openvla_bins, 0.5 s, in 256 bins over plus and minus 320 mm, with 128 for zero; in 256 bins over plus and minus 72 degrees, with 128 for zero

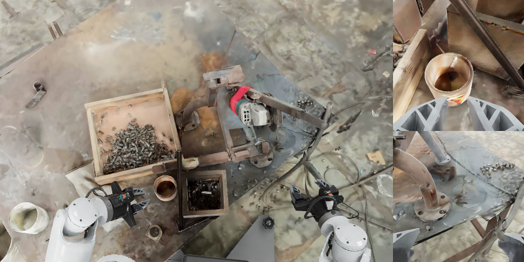R 351 175 1121, -17 -52 84, 98 -14 11, 79. L -168 215 1133, 61 -7 79, 47 83 -29, 18. Camera 1267, 2 -37 -93

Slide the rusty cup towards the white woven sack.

128 128 128 128 128 128 255 135 129 133 126 130 136 56
